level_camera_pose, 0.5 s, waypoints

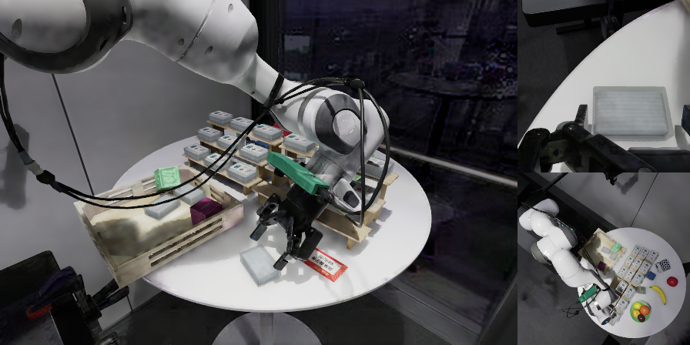R 4 414 418, -63 69 -35, -49 0 87, 83. Camera 453, -1 49 87, 100 1 0
R501604355437569465451500587083

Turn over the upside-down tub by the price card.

R496610352438571465451500587084
